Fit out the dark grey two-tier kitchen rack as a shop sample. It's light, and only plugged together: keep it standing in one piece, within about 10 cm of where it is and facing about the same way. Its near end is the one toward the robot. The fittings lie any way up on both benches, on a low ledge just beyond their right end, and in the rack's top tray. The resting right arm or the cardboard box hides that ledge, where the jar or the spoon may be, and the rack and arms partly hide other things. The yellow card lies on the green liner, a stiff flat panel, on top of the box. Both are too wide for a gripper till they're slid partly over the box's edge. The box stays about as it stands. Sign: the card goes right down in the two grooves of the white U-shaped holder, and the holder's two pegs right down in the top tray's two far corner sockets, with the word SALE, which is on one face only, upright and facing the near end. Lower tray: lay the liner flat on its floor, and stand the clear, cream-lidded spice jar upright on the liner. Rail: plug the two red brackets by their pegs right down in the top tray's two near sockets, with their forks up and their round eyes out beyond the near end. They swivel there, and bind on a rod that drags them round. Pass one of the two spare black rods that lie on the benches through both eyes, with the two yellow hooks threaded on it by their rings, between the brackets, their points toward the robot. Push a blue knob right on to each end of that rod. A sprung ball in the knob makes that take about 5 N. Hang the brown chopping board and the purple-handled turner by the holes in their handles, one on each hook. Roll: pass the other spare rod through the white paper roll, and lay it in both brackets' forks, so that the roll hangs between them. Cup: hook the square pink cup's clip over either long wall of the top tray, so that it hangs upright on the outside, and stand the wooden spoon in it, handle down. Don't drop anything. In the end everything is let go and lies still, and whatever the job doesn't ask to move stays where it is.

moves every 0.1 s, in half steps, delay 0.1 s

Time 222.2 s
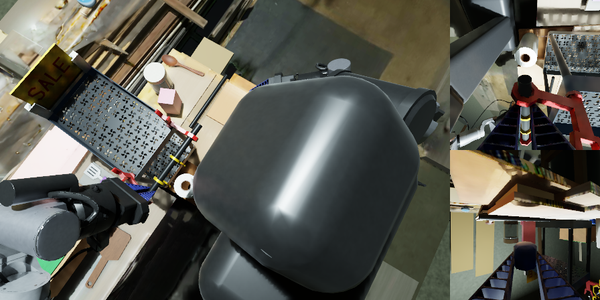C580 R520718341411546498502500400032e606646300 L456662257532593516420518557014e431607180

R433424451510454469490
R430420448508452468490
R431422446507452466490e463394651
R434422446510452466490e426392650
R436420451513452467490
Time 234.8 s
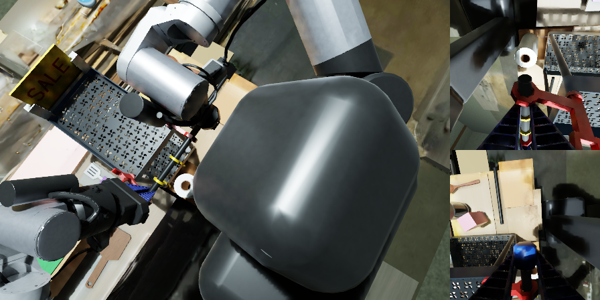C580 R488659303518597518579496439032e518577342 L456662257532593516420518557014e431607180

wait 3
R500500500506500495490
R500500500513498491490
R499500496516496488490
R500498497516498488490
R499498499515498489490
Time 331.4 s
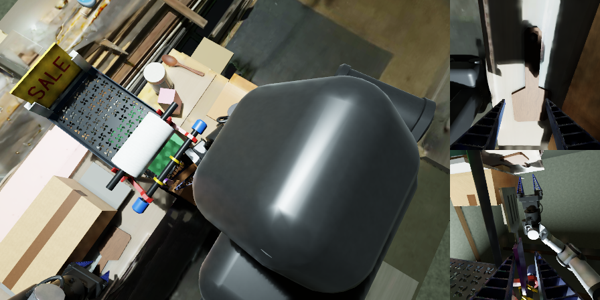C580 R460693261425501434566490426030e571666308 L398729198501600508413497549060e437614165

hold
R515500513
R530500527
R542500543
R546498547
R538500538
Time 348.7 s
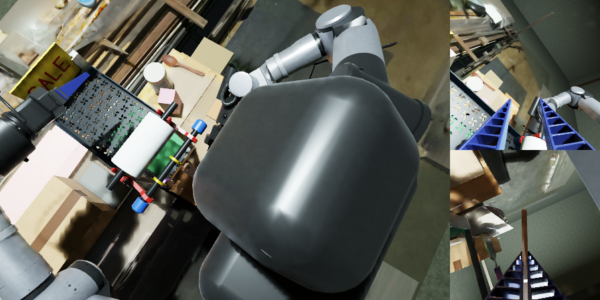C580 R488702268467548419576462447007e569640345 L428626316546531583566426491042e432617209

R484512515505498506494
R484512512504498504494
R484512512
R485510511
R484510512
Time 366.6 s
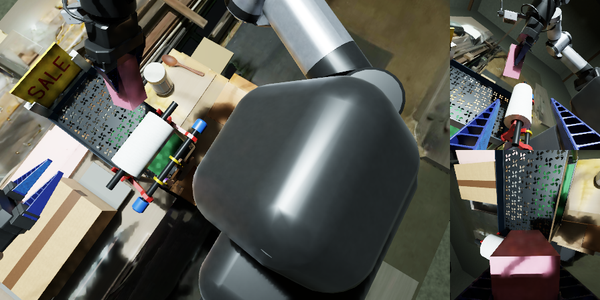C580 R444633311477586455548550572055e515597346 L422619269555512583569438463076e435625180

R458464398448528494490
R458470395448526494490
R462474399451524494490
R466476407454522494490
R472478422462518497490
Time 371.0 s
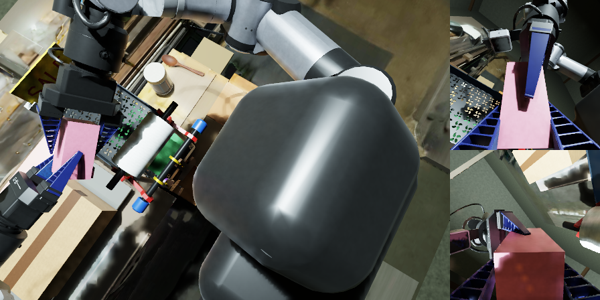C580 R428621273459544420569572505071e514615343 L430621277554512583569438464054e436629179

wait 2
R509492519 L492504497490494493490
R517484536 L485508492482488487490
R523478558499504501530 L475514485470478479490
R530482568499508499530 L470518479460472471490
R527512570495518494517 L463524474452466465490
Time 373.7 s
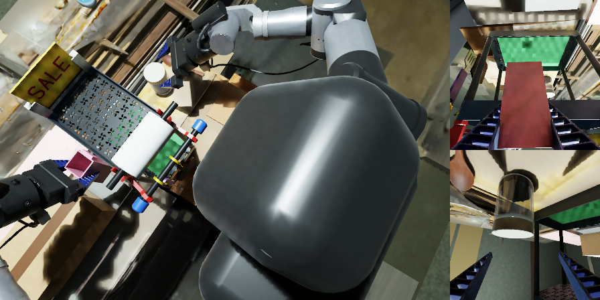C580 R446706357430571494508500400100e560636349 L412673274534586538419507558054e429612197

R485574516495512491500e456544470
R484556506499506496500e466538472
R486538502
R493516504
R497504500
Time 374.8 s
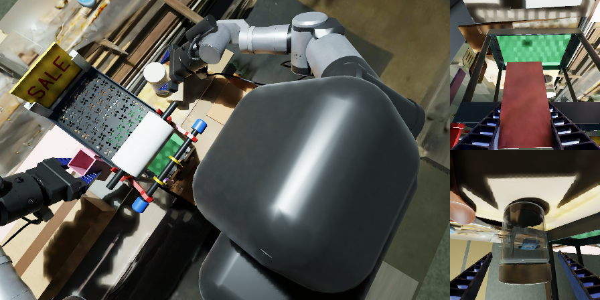C580 R442720360434575498500497400100e551644344 L413675275536585539419507559054e430613199

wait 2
L500500503
L501504504
L503508503
L501510501
L501510499
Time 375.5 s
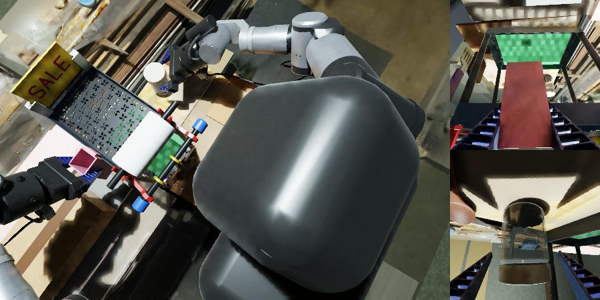C580 R442720360434575498500497400100e551644344 L413676276536584540419507558054e430614199

L501510499
L500512497
L501512499
L501512499
L501512499
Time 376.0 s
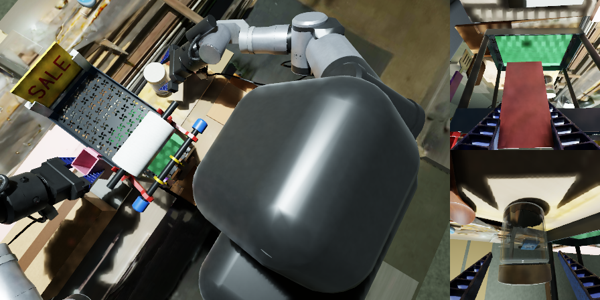C580 R442720360434575498500497400100e551644344 L413678276536584540419507558054e430615199

L501512499
L501514499
L500514500
L500512500
L500512497
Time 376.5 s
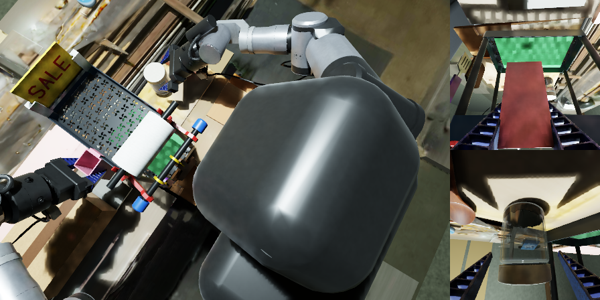C580 R442720360434575498500497400100e551644344 L413681276536584540419507558054e430616199

L500512497
L500510497
L500500500
L500500500500500500490
hold
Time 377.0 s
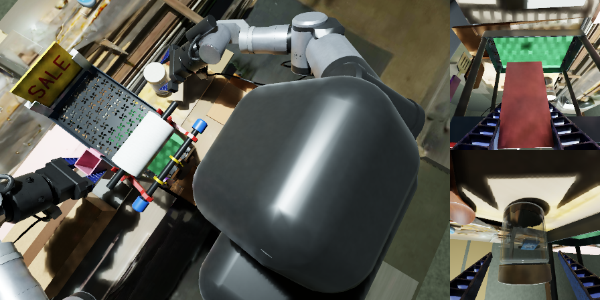C580 R442720360434575498500497400100e551644344 L413681277536584540419507558054e430617199

hold
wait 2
L500502497500500500520
L500502500500500500520
L500500500500500500517
hold
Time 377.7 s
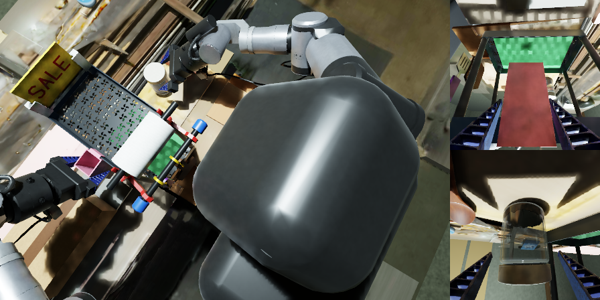C580 R442720360434575498500497400100e551644344 L413681276536584541419507558071e430617199

hold
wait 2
R492514500 L493484493
R483528502 L486468485
R482534498 L480452481
R484532501 L477448478
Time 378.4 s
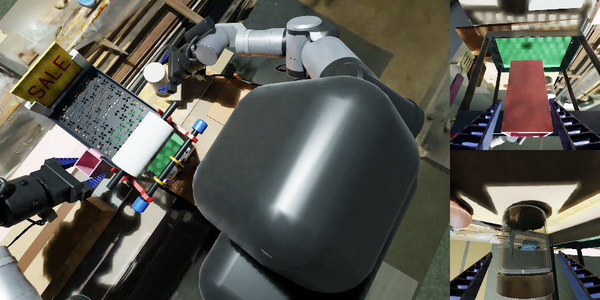C580 R440724360434575498500497400100e548645342 L412677274536584540419507559072e430615198

R486528499 L481458482
R486520502 L486470488
R491510502501502501460 L495484494
R496502501500502500460 L496494498
R500500497500500500460
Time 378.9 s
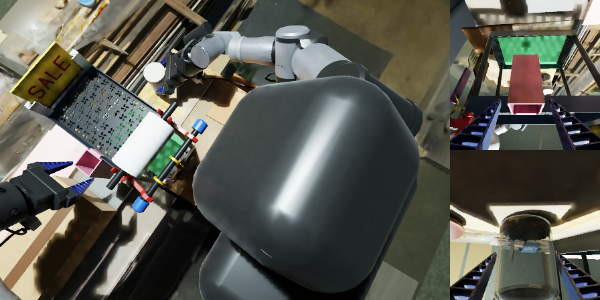C580 R437729361434575499499498400082e542648338 L408670271536584540419506558072e429611197

R503502497500498500460
R501502499500498500460
R503502500499500499460
hold
hold
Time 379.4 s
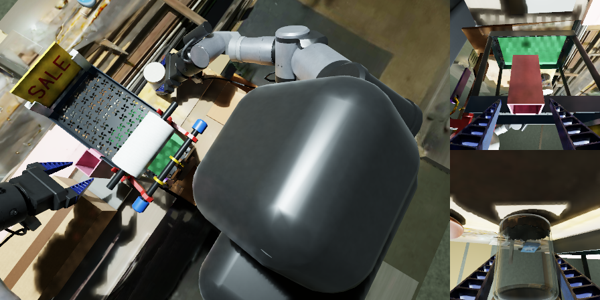C580 R437729361434575498500498400077e542648339 L408670271536584541419506558072e429611197

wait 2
R504482499
R507462499
R507442493500494503490
R508436482500488503490
R511452465500476503490
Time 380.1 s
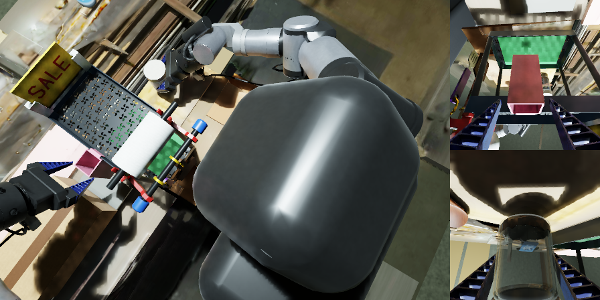C580 R440722359435576496503497400077e547645342 L408670271536584541419507558072e429611197

R509466454498464504490
R513480450496462501490
R513480455496462501490
R509478448497460503490
R506478448496460504490
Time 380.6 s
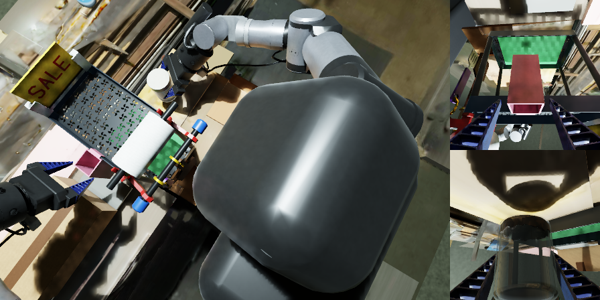C580 R445717346441576473536495407077e548642345 L408670271536584541419507558072e429611197

R506480454494466503490
R504480461496470501490
R501484472499478501490
R497488479498486504490
R498494489499492501490
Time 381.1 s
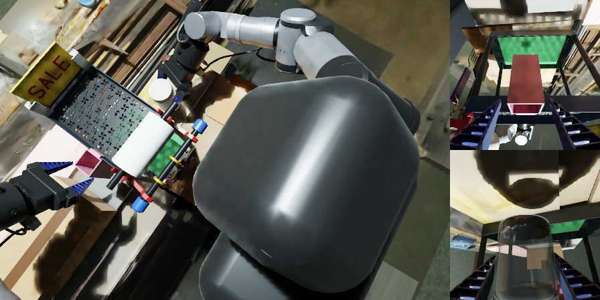C580 R448714335450574455561493421077e542641344 L408670271536584541419507558072e429611197

R495494494
R492492500
R494494500
R494494500
R494494500e502508496
R494494500
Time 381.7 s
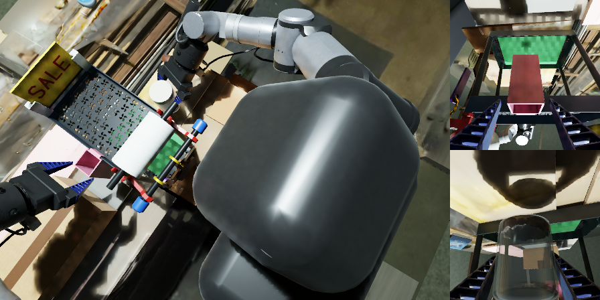C580 R449713335452575454563492423077e541641344 L408670271536584541419507558072e429611197

R492494497
R493494498
R494494500
R494494500
R493494501
R493494501
R493494501
R494494500
R493494501
R493494501
R492492500
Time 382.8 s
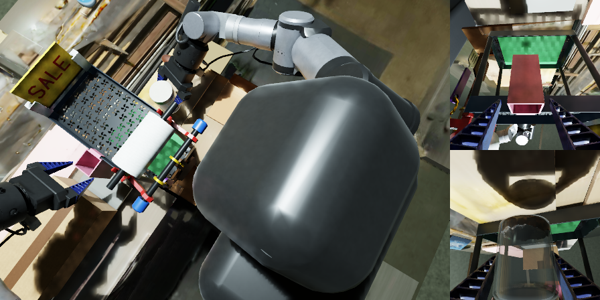C580 R449714334452575454563492423077e541642343 L408670271536584541419507558072e429611197

R493492498
R493492498
R493494501
R493494501
R493494501
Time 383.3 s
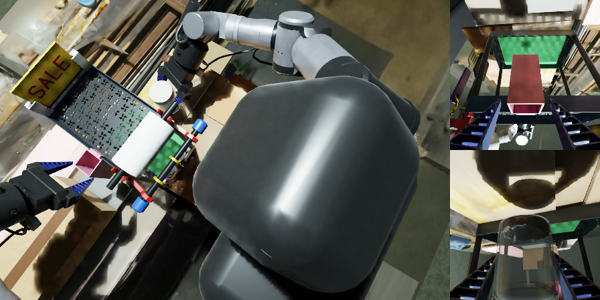C580 R449714334452575454563492423077e541642343 L408670271536584541419507558072e429611197

R492492500
R493492501
R478496482
R465498465500500506490
R450502437500498506490
R443504430
R444500427
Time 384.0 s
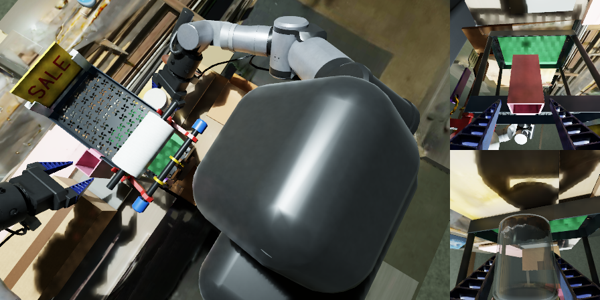C580 R442715326451574454563493422077e538644341 L408670271536584541419507558072e429611197

R448498434
R450500437
R450498437
R464512455
R477528472e476518465
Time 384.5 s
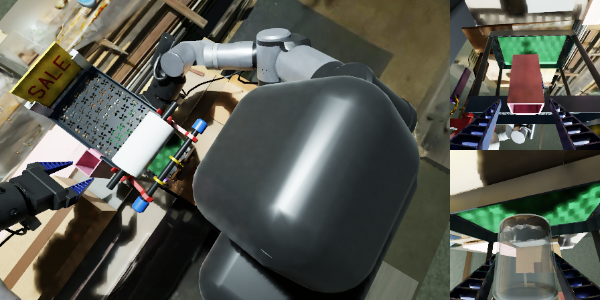C580 R431717310451574453563493423077e530646335 L408670271536584541419507558072e429611197

R491536490e483518470
R494530497
R496514504
R493498501
R490492501
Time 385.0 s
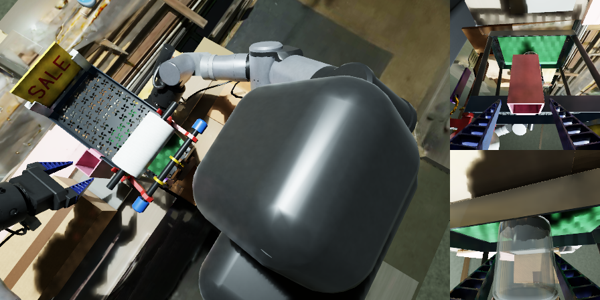C580 R430725308452574454564493423077e526649329 L408670271536584541419507558072e429611197

R492492500
R490492498
R490492498
R492492500
R492492500
R492492500
R492492500
R492492500
R492492500
R492492500
R492492500
R494494500
R497496500
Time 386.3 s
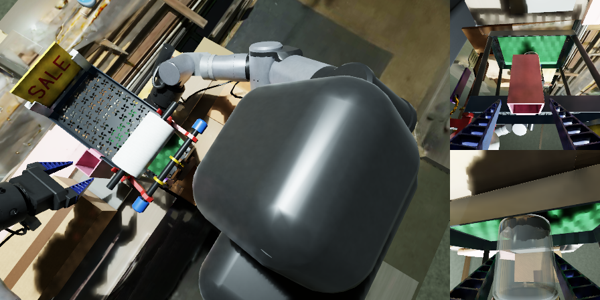C580 R430724308451574454563494423077e526649329 L408670271536584541419506558072e429611197

hold
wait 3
R499504501
R500510500
R499508499
R499506499
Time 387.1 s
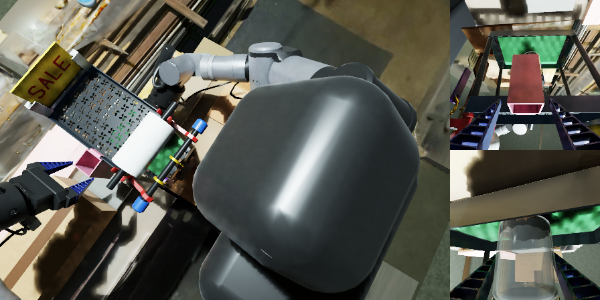C580 R429725308451574454563494423077e525649329 L408670271536584541419506558072e429611197

R499508499
R499506499
R500508497
R501512499
R500500500
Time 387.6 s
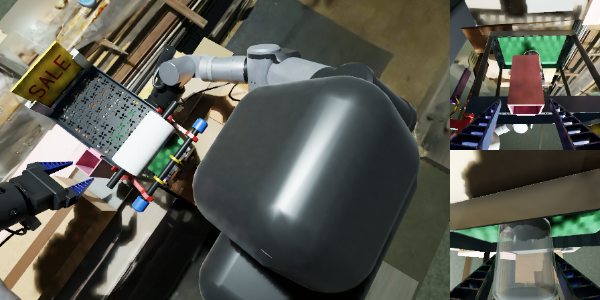C580 R429726308450573453563494423077e524649328 L408670271536584541419506558072e429611197

R500500500500500500490
hold
hold
hold
hold
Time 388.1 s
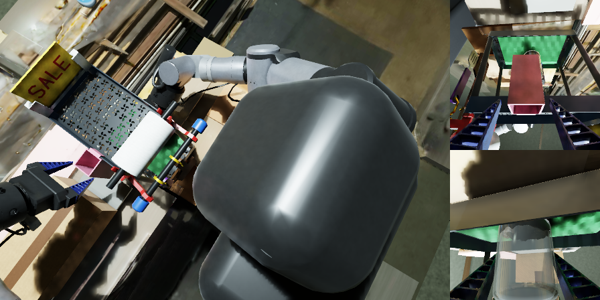C580 R429726308450573453563494423077e524649328 L408670271536584541419506558072e429611197

R501502499500500500520
R501502499500500500520
R501502499500500500516
hold
hold
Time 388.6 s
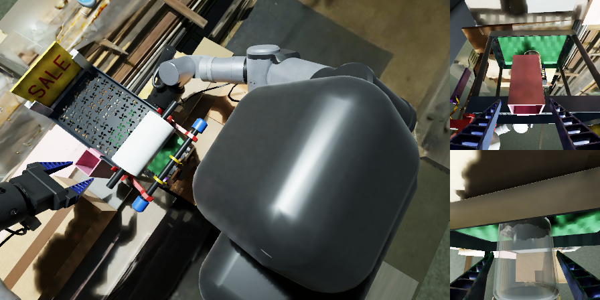C580 R428726308449573453563494423095e525649328 L408670271536584541419506558072e429611197

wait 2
R512486510
R522472518
R535458535
R544448536
R543456547503506497500
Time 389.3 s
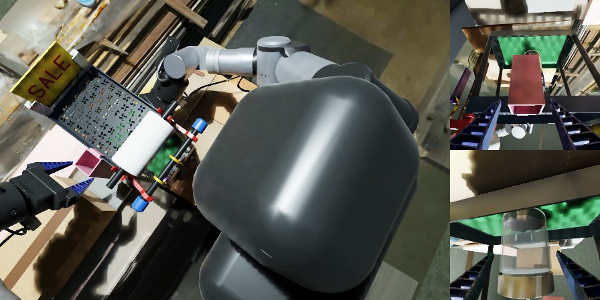C580 R433719312449573453563493422095e532649333 L408670271536584541419506558072e429611197

R542468551503512494500
R541494565506526492500
R539512581508538488500
R546524588508544485500
R548528594508548485500e555500507
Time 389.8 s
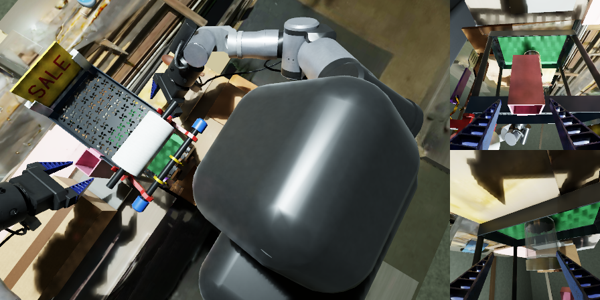C580 R443715330446578469541492409095e547645342 L408670271536584541419506558072e429611197

R553530596508548482460e547504501
R548526597506550483460
R547522601509550483460
R550524598509550483471
R546522591508546485484
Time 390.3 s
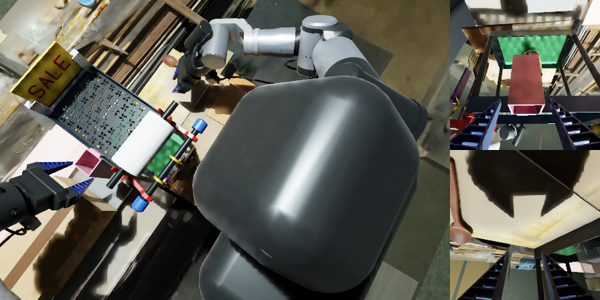C580 R455722355451587499495495400044e556645343 L408670271536584541419506558072e429611197

R542522584508542485495
R534518569505534487500e491516487
R526512555505528490500e488516487
R521510540502522493500
R516508526502514496500
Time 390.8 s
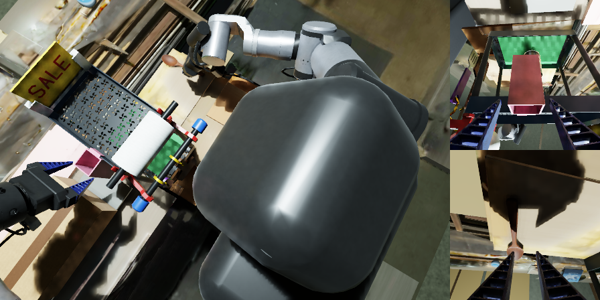C580 R464727373464592517463503407034e556647341 L408670271536584541419506558072e429611197

R505502514501506499500
R501500504
hold
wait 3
R500506503
R498510504499502499500
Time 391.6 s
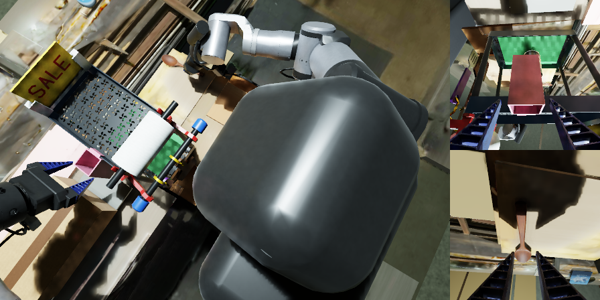C580 R465728375466592519459504409034e555648341 L408670271536584541419506558072e429611197

R499510501
R499510501
R499512501
R497510503
R497510503499502499500
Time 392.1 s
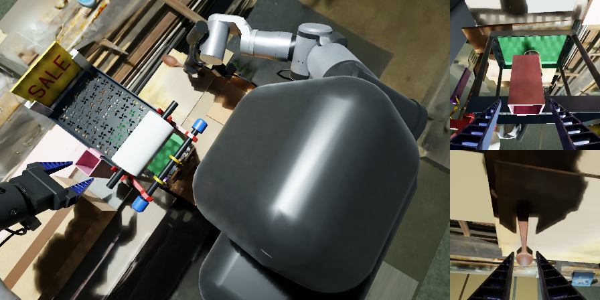C580 R465730376466592519458503409034e553648340 L408670271536584541419506558072e429611197

R497512503
R497510500
R499510501
R499510501499502499500
R499510501
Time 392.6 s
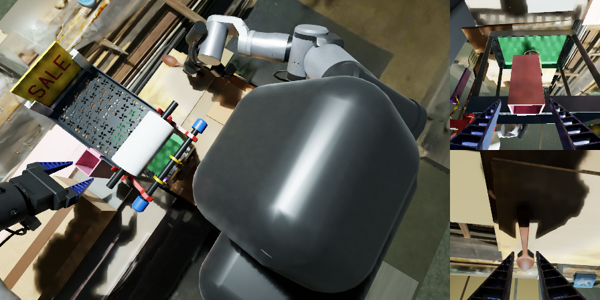C580 R464732377467593519457503410034e551649340 L408670271536584541419506558072e429611197

R499510501
R499512501
R499508499
R497508500
R497510500
